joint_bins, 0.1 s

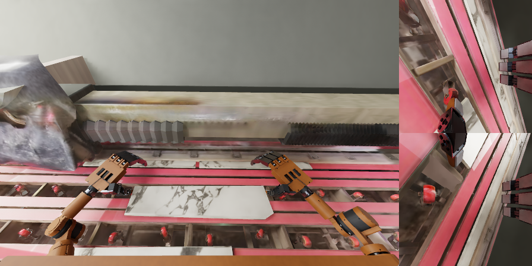R joints 91 -53 -93 -82 -26 -34 56, 491 -379 26, 3 8 -100, -92 39 0, 114, tips -122 -33 147, -225 -161 110, -203 -194 106, -175 -220 93. L joints -74 -89 -125 89 -116 -68 -66, 491 373 27, 3 -8 -100, 95 30 0, 115, tips -124 41 143, -208 171 110, -182 201 110, -153 225 98. Torso joints 622. Base. Camera 84 1 716, 77 -1 -63, 0 -100 1

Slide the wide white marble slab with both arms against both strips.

129 128 127 129 128 128 128 255 128 128 128 128 128 128 128 128 128 128 128 128 127 128 128 127 128 128 129 240 128 128 128 128 128 128 128 128 128 128 128 128 128 128 128 128
